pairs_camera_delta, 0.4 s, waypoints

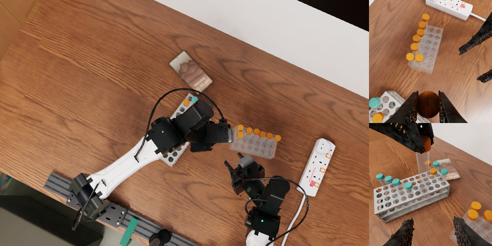R 148 111 1242, -50 -70 52, 85 -52 12, 38. L 98 40 1207, 65 13 75, 2 98 -19, 20. Camera 1470, 0 -18 -98

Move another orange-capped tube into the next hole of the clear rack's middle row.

R: position x=-20 y=-13 z=-3 rotation rx=+1.2 ry=-0.3 rz=-2.1 grip=+1 | L: position x=+23 y=+36 z=-8 rotation rx=-0.3 ry=+7.7 rz=+28.5 grip=-5
